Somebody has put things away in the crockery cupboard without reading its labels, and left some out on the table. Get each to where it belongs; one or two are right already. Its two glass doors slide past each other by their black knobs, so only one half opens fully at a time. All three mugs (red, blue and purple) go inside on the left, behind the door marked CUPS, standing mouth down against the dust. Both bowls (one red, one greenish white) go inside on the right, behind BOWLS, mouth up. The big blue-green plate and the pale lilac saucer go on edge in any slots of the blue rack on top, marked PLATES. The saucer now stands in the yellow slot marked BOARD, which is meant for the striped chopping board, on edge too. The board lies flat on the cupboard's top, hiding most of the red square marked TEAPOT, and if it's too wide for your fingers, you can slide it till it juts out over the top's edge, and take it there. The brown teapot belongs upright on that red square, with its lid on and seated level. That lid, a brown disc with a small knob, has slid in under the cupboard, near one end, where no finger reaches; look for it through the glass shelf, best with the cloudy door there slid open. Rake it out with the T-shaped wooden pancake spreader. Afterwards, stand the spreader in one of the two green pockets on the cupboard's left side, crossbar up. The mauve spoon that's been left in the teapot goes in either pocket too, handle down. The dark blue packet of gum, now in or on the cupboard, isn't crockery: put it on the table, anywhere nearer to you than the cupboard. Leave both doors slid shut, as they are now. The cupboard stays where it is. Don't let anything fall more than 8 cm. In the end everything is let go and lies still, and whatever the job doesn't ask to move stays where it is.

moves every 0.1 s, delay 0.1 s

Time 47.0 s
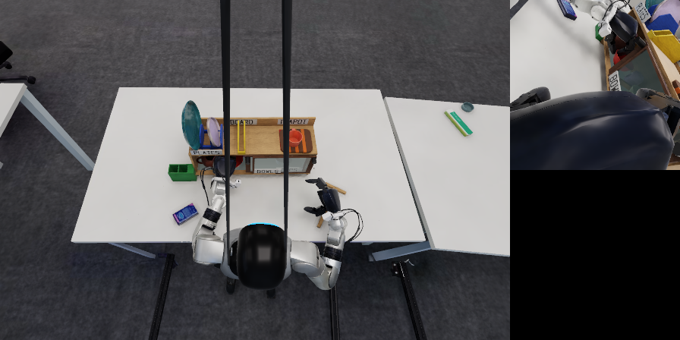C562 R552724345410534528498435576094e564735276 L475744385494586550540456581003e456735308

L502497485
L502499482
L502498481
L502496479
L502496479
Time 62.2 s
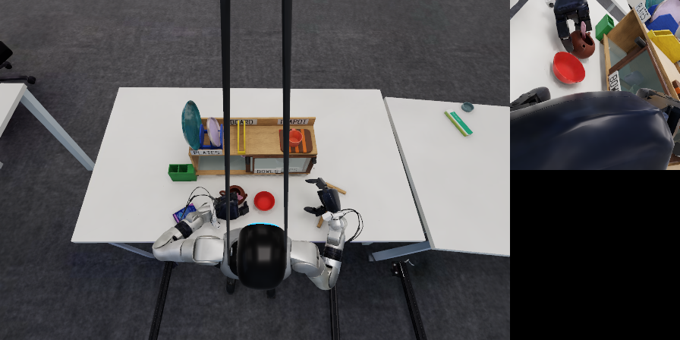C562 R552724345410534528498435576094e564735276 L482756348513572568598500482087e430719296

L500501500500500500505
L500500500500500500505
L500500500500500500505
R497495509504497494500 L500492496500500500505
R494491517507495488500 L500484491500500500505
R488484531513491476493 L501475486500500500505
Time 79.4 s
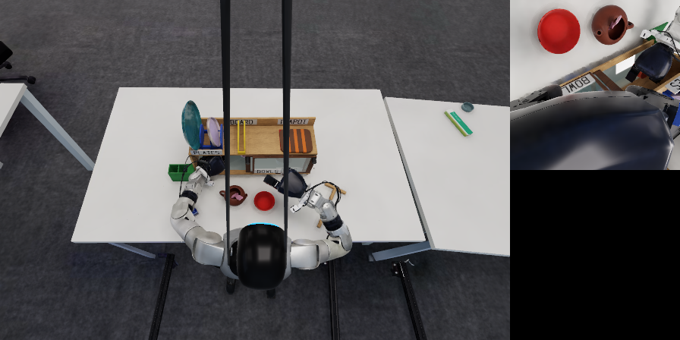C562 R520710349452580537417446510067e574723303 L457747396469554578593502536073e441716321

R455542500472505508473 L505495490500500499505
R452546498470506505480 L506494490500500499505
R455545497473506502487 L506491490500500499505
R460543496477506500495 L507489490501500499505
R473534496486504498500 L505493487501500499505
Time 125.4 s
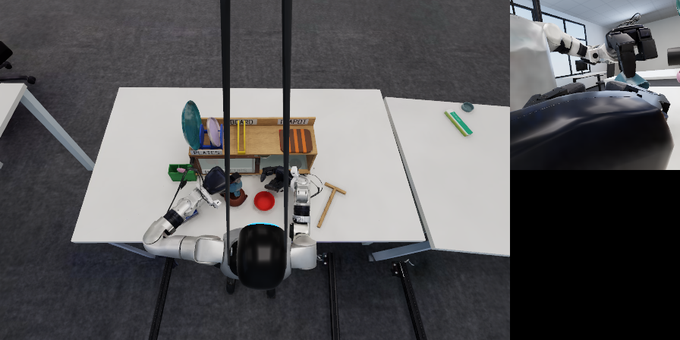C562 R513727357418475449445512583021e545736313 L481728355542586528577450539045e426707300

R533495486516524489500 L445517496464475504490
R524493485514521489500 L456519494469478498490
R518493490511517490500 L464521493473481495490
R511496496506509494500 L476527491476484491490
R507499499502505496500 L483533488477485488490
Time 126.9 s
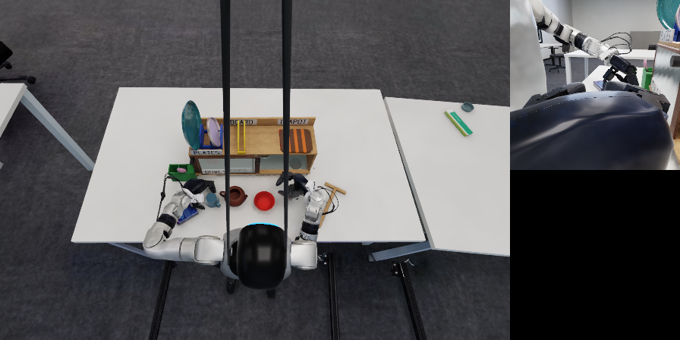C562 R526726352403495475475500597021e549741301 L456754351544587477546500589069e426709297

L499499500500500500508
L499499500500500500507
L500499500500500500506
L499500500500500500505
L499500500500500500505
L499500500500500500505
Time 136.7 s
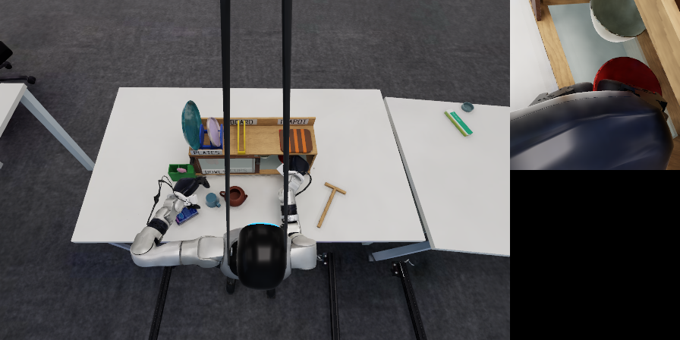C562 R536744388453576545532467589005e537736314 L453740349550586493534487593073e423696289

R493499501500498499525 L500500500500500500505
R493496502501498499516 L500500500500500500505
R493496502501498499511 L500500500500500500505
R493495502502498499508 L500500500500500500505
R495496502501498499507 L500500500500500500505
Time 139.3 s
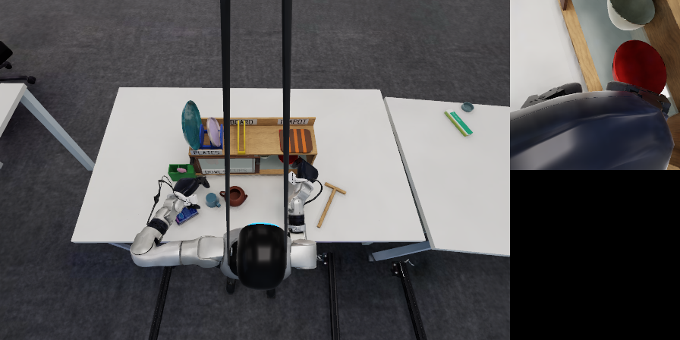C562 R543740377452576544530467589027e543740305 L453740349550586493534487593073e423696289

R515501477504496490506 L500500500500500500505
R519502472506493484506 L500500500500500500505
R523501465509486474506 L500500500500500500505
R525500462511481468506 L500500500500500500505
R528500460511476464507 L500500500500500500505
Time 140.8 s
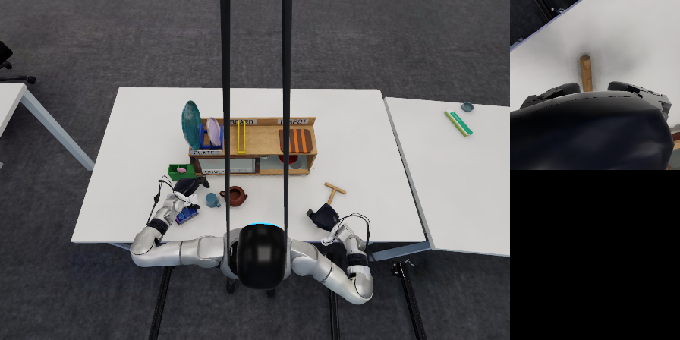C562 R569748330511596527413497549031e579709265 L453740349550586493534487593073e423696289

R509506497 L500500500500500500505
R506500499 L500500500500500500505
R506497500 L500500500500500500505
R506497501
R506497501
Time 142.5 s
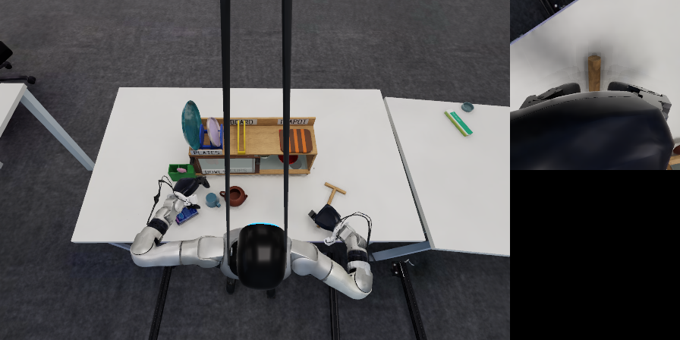C562 R572754331512596526412498547031e580711269 L453740349550586493534487593073e423696289

R502519500
R501512499498500499466
R500500500500500500500
R500500500500500500512
R501499498500500500523
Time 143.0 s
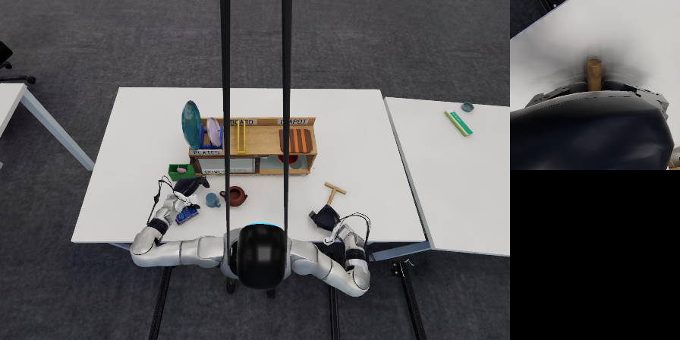C562 R573758332512596526412498547014e580713271 L453740349550586493534487593073e423696289

R500499499500500500516
R499500500500500500478
R499500500499500500475
R499500500499499500484
R499500499500499500490
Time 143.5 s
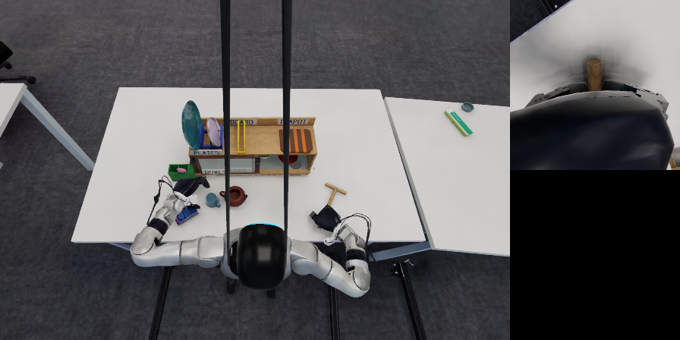C562 R573758332512596526412498548013e580713270 L453740349550586493534487593073e423696289

R499501499500499500490
R499501500500500499490
hold
hold
hold
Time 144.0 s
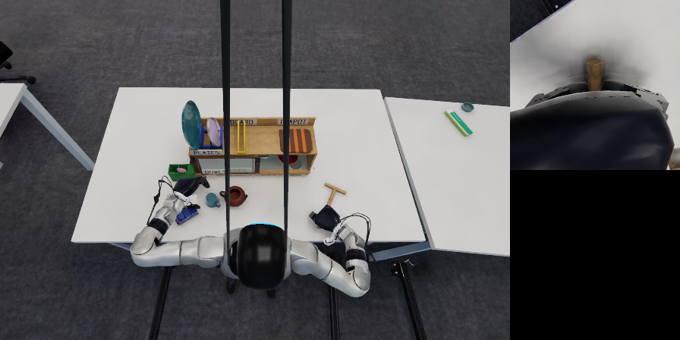C562 R573758332512596525412499547013e580713270 L453740349550586493534487593073e423696289

hold
R500490499
R501480498499499500490
R498472499499498501490
R494470502499497501490
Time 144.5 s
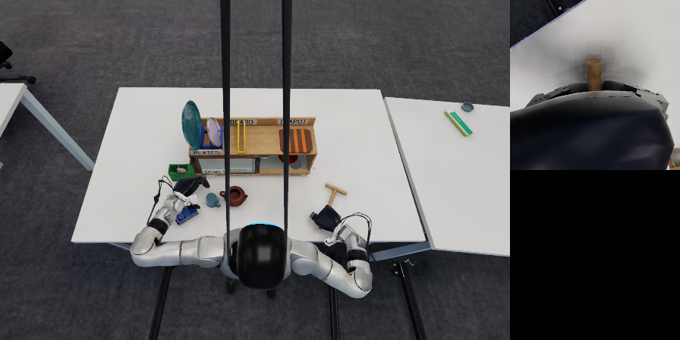C562 R573755331513596524412501547013e581710270 L453740349550586493534487593073e423696289

R479477504497493502490
R466483505496490503490
R450491502495484505490
R439498497492480506490
R437500494493478505490
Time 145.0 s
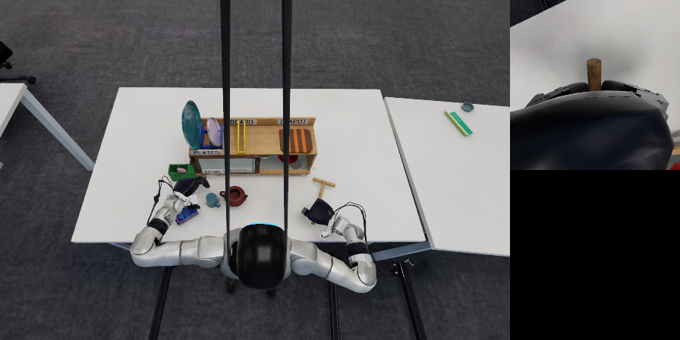C562 R561746334507597522405500532013e583707274 L453740349550586493534487593073e423696289

R439501490494478505490
R446502492496481503490
R451502496498482502490
R464506501499487500490
R474509504499491499490
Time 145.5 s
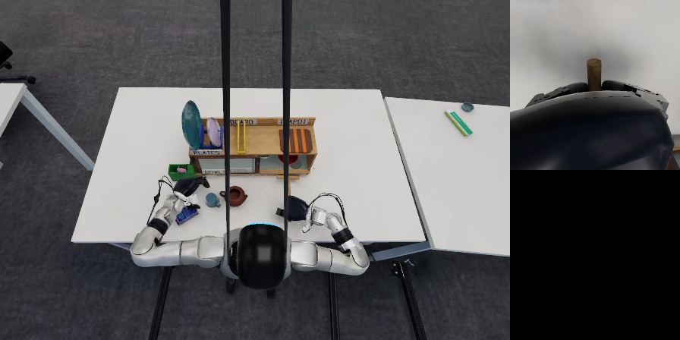C562 R538744335497597523400496504013e583713286 L453740349550586493534487593073e423696289

R486515503499496498490
R494517502
R500517499
R502514499
R501509499
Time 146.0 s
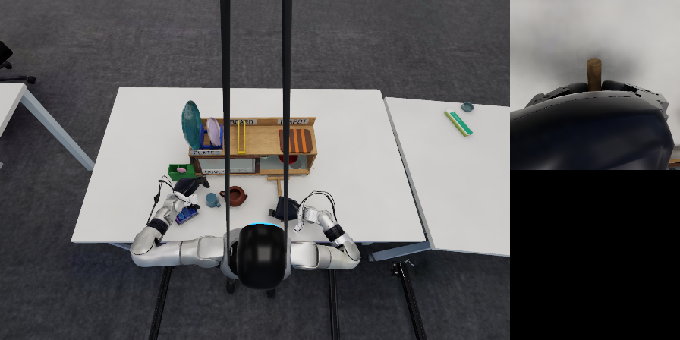C562 R531750337497598522400497497013e580720291 L453740349550586493534487593073e423696289

R500504499
hold
hold
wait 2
R499506502499499500490
R499512505
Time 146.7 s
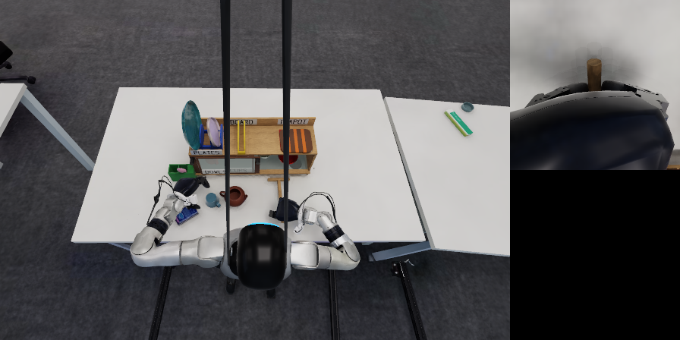C562 R531752336497598522400497497013e579721291 L453740349550586493534487593073e423696289

R499510512
R500506516
R499501526
R499500533
R498500538
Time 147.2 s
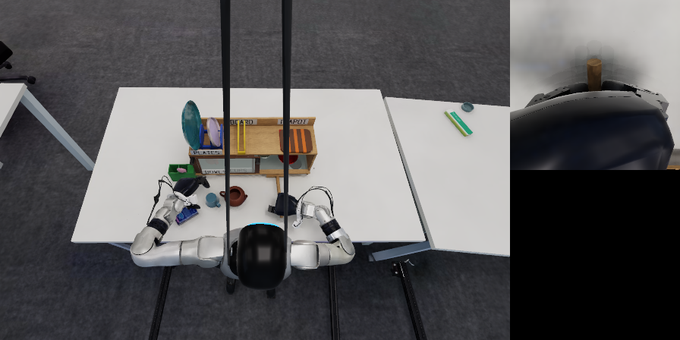C562 R531754344496597522400497496013e576722298 L453740349550586493534487593073e423696289

R499502539
R500503539
R500503541
R500503534
R501503528
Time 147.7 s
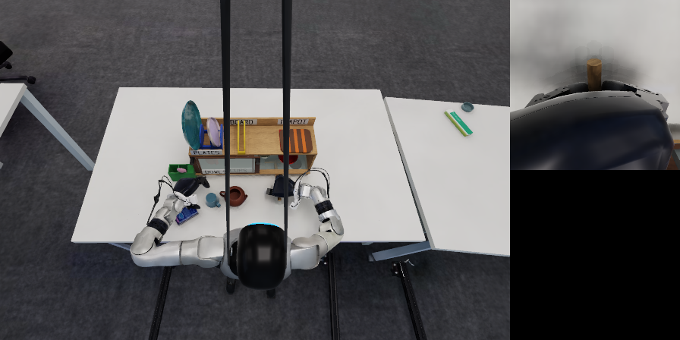C562 R529754362496598521400497495013e570721313 L453740349550586493534487593074e423696289

R505502518
R508500512
R517499506500503499490
R523498505501504499490
R527496506501504500490
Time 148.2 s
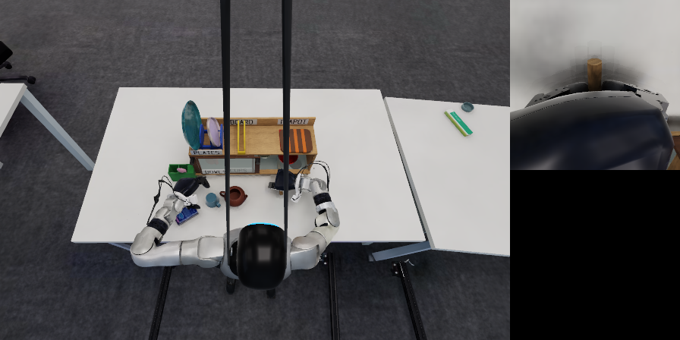C562 R533755368497598520400498498013e567718319 L453740349550586493534487593074e423696289

R527496507501504500490
R521496504501503500490
R515496501
R507495492
R502496485
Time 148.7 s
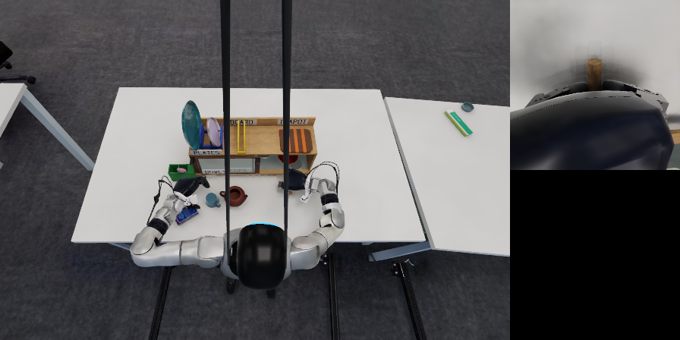C562 R542756368499598519400498502013e570716316 L453740349550586493534487593074e423696289

R497493475
R494491469503500501490
R496490464503499502490
R496488465504498502490
R499488466504497502490
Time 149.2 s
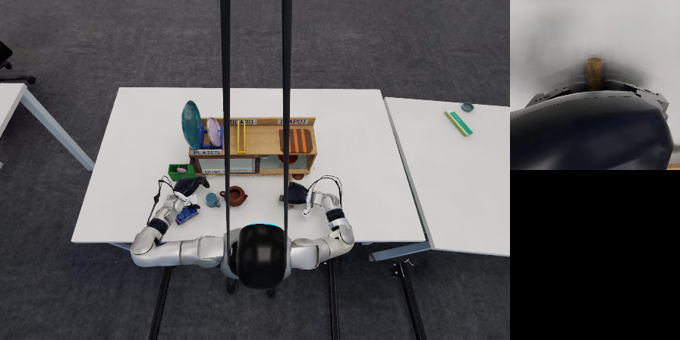C562 R543758352500599517400500502013e577718303 L453740349550586493534487593074e423696289

R500489466504497502490
R502490466504496502490
R502491466504496502490
R502491472504496501490
R502492479505497501490
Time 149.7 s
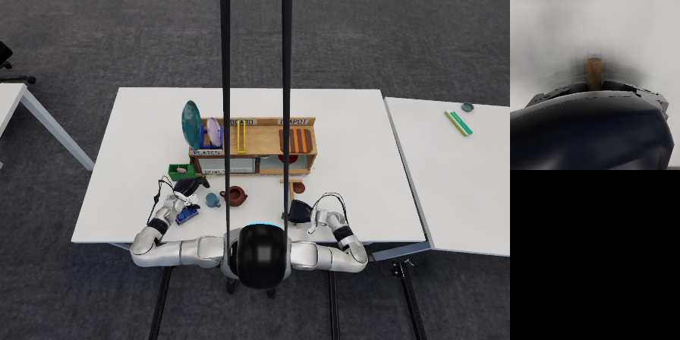C562 R544756333498599517400498497013e583713288 L453740349550586493534487593074e423696289

R501493491504498501490
R500494500504499500490
R500496504
R501498503
R502498502
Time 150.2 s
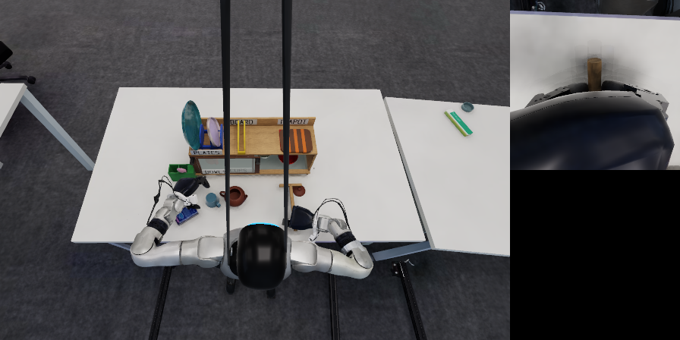C562 R544755329496598520400497495013e584710283 L453740349550586493534487593074e423696289

R501498502
R501499502
hold
hold
R500495505 L509494503503505501495
R500490509 L517488506507510501495
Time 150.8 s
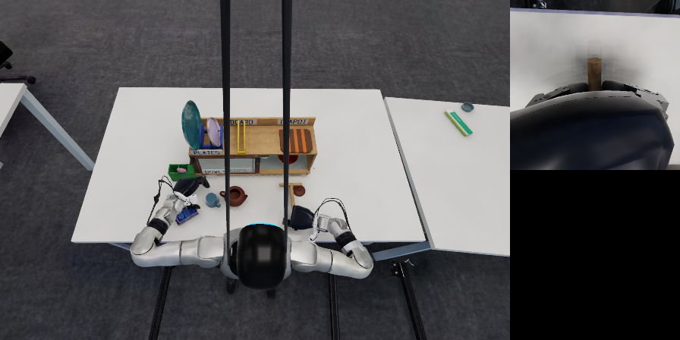C562 R545754330497598521400498495013e584708283 L454739349550586494534487593074e423697289

R503479501 L534477509515519501488
R508471490 L546470510521526502490
R493467492500498506490 L554464510528530503484
R474464503505497512490 L555464509532530505487
R452475512509492521490 L553475507533527506483
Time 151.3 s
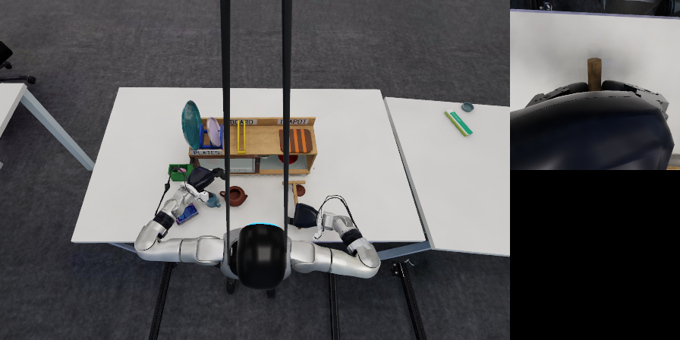C562 R545744329496598521400497494013e585702284 L471726354549587505561462569061e424701296

R442489513509489524490 L551485507532524506487
R437500506510482519490 L548497507529520507492
R443508497509479509490 L547502508528517508500
R458508493509481502490 L535506507521511508500
R471507492507485499490 L525506504515508507500
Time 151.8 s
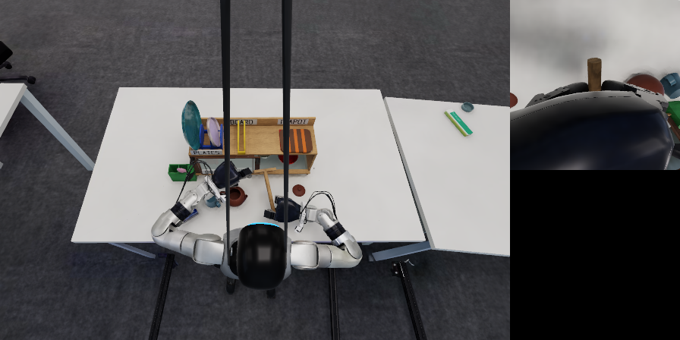C562 R522738335464587535408473472013e580718293 L491720357549583527579444526048e429711307

R486506494503492498490 L512503502508504504500
R493503496501496500490 L506501501504502502500
R497502497 L503500499
R497501498 L503499499
R498500498 L503498499
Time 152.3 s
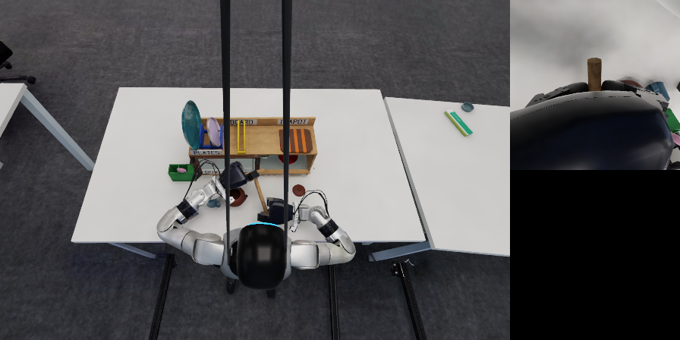C562 R515740334460585536412476459013e577722297 L497722358546582535584447514048e432713311

R498500498 L503498499
R498500498 L502498499
L502499499
L501499499
hold
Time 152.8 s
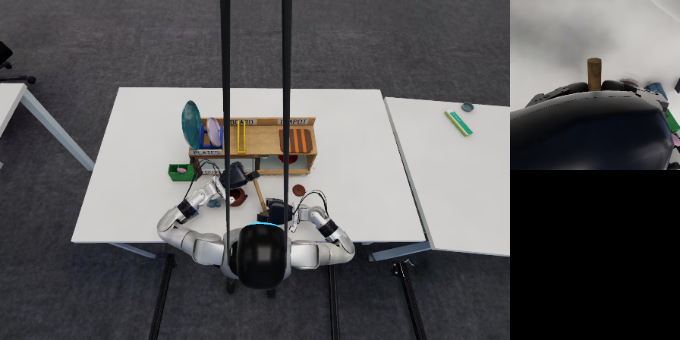C562 R515740334460585535412475459013e577722297 L497722358546582535584447513048e432713311

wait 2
L506504502500499502500
L511509504501498505500
L512516507501498505500
L509520508500499504500
L505520509
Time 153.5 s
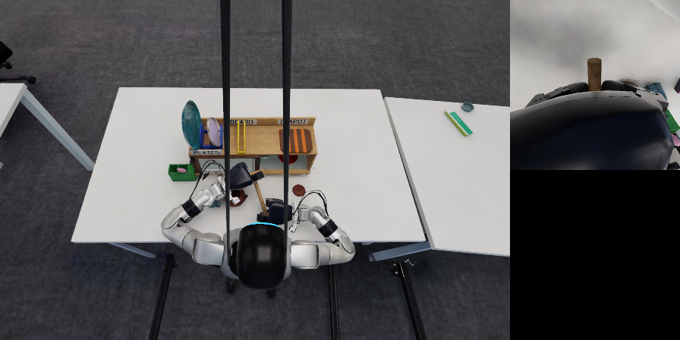C562 R514740334460585535412476458013e577722297 L501724359544582536585449512048e435715314

L504517508
L502510504500500501460
L501505502500500501460
L500502500500500500466
L500501500500500500482
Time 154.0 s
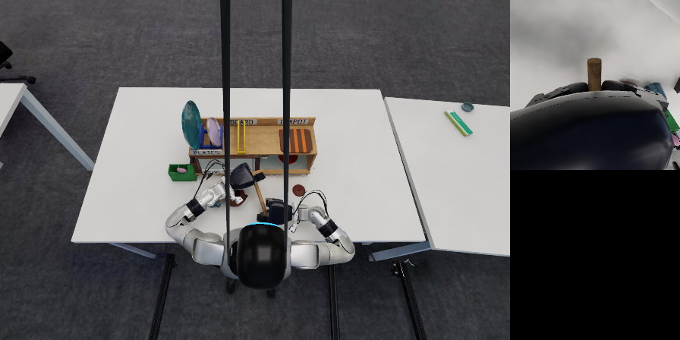C562 R514740334460585535412475458013e577722297 L503729361542583536586451513016e438718315

L501501500500500500492
L501501500500500500492
L501501500500500500492
hold
hold
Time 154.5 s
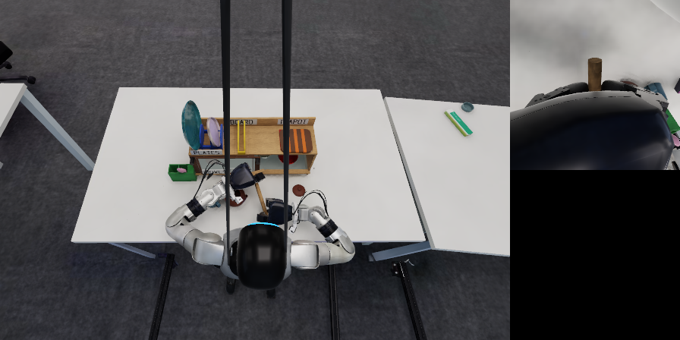C562 R514740334460585535412476459013e577722297 L503730361542583537586451513012e438718315

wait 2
R500500500500500500528
R500500500500500500528
R500500500500500500520
R501500500500500499514
R501500500500500499510
R501501500500500499508
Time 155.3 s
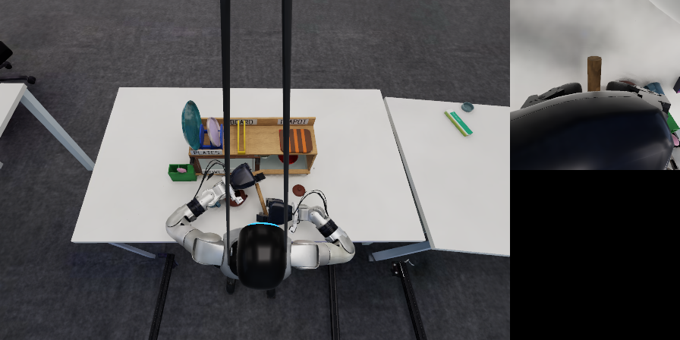C562 R514739334459584535413475458028e577722297 L503730361542583536586451513012e438718315

R501501500500500499506
R501501500500500499505
R501501501500500500505
R501501501500500500505
R505491497500500500505 L488496499501498498492
R510481493500500499505 L477494497503495496492
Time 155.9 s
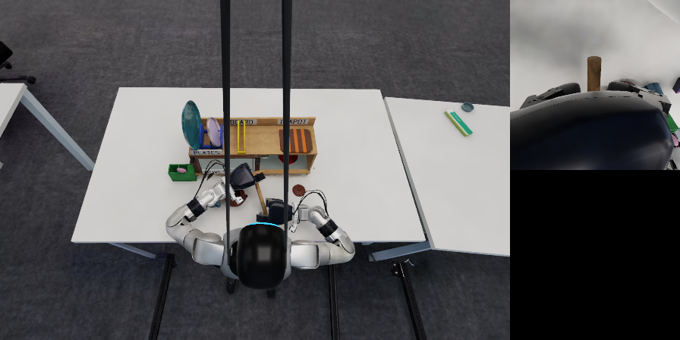C562 R515739333460585535413476458030e578721297 L503730361542583537586451514012e437717314

R512469488498503501505 L460487493506492494492
R511464486495505502505 L451480490509490493492
R516475494486516504500 L442476490511487495492
R520487503479525506500 L441472491513486496492
R521500508473530507500 L439471494514485500492
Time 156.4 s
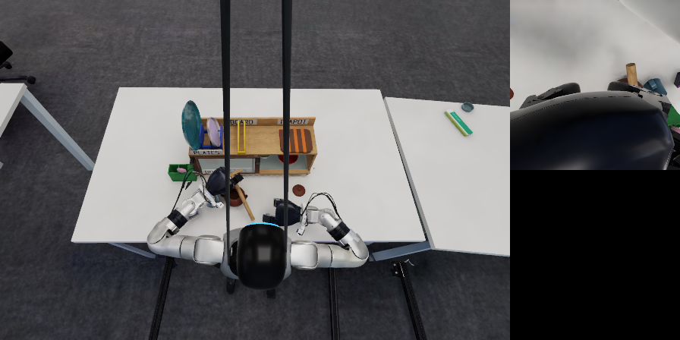C562 R522730329465589529408473472031e583711291 L480727358537578551581446523012e427710299

R520503510473531507500 L438470497516484503492
R516503509478524506500 L438469503519485508492
R513502508484518504500 L436469508521485512492e500477481
R507500506493510503500 L438465517524487519492e501486491
R504500504497505501500 L440462520525489525492
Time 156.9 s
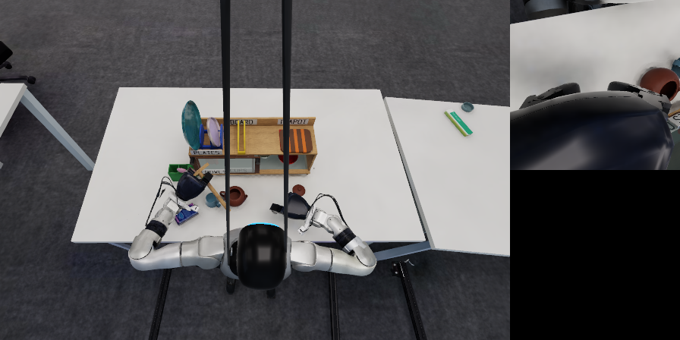C562 R529732331464593510409463516031e585705285 L452717358515566574580449530012e423694286

R502499503 L446463523522491533492
R501499502 L448467523518491537492
R501500502e499505498 L457472519513492536492
R502500502 L463481514509491532492
R501500502 L470486510506492526492
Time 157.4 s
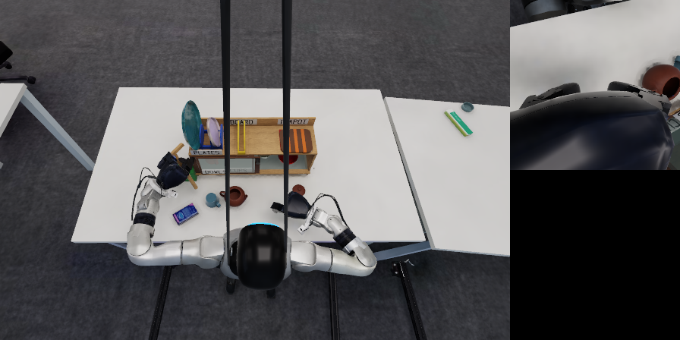C562 R529732331464593510409463519031e585705284 L434703368484540590594479527012e423689289

L474486509505492523492
L476489508504492519492
L478490507505492516492
L479491509506492511492
L480492510507492507492
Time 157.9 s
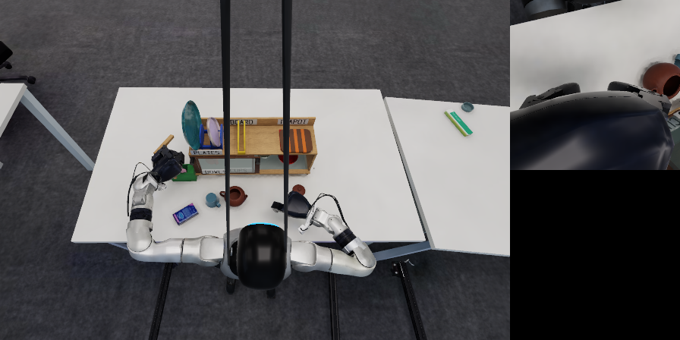C562 R529732332464593510409463519031e584706284 L424696373465521591594508534012e423688292

L483494513508492502492
L486500514507493499492
L489506512507494497492
L491510508506495496492
L493507503503496498492
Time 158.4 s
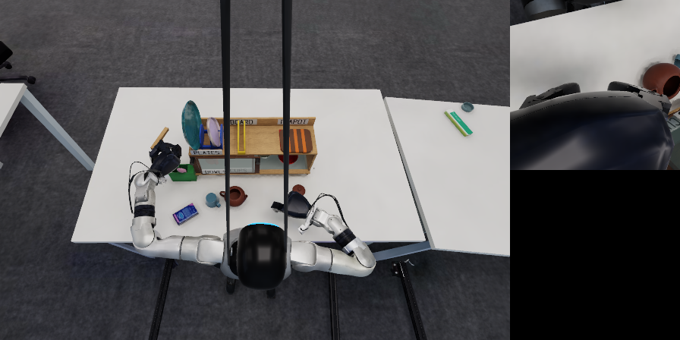C562 R529732332464593510409463519031e584706284 L421696379459510591591502541012e423695297

L495500501502497500492
L496497500
L496496500
L496497500
L496497500
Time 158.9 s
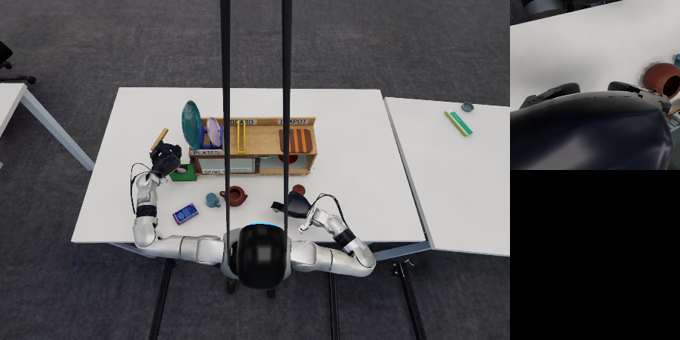C562 R529732332464593510409462519031e584706284 L420698379457509590590501543012e423698298

L496497500
L498498500
hold
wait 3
L500509498501498499492
L500519497501496499492
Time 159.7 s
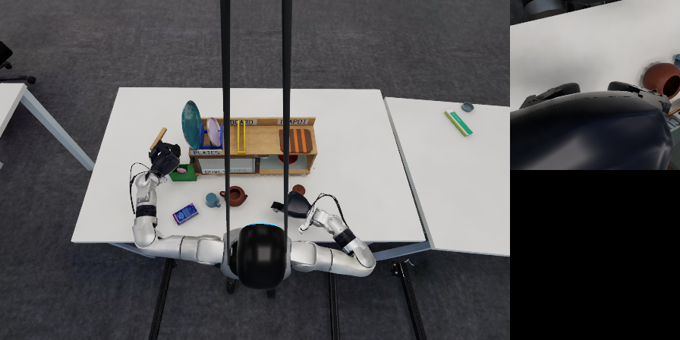C562 R529732332464593510409463519031e584706284 L419697379455509589589501545012e424698298

L501525497501496499492
L503525499
L502526500
L501528500
L500528499
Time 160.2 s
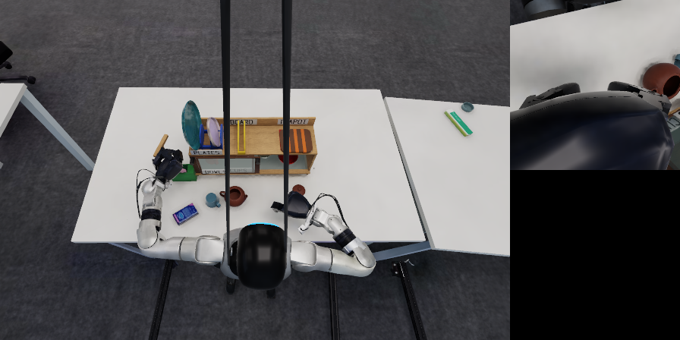C562 R529732332464593510409463519031e584706284 L419706379451509587587498549012e424703297

L501527499
L501524499
L501521500
L501512500
L502506500
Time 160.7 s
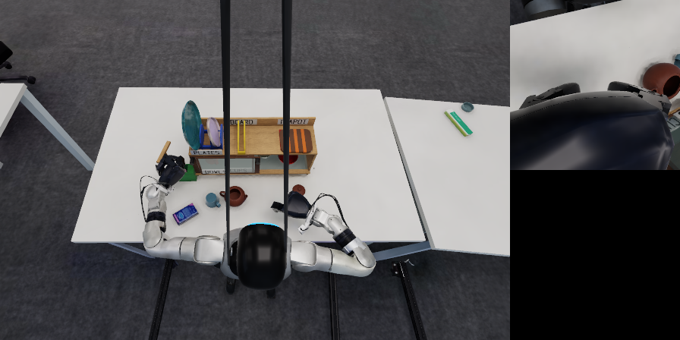C562 R529732332464593510409463519031e584706284 L419718379451509587587498550012e426709298

L503502500
L503502500
L503502500
L503502500
L503501500
L502501500
hold
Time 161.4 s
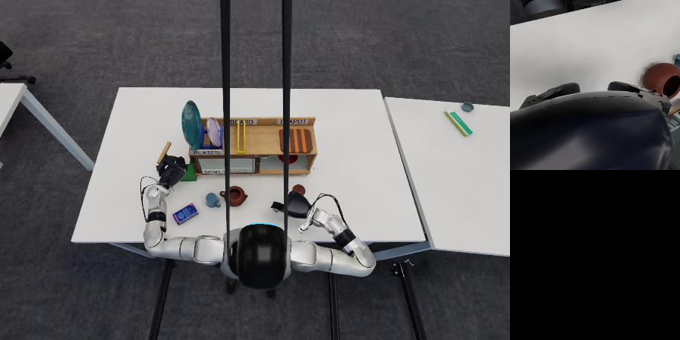C562 R529732332464593510409463519031e584706284 L419718379451508587587499549012e426710299

hold
hold
L500501500500499500538
L500501500500499500538
L500500500500500500529
L500500500500500500519
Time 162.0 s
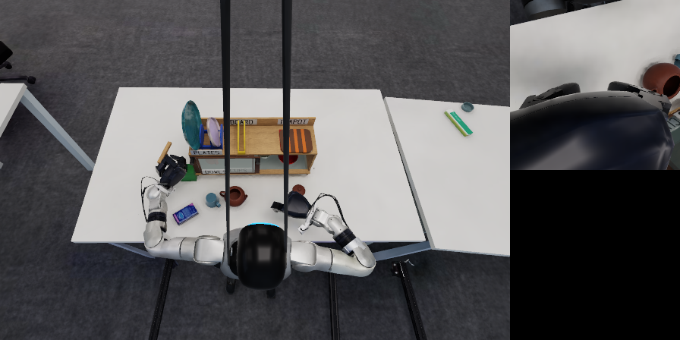C562 R529732332464593510409463519031e584706284 L419718379451508587587499549027e426710299

L499500500500500500513
L499500500500500500510
L499500500500500500508
L500500500500500500507
L500500500500500500506
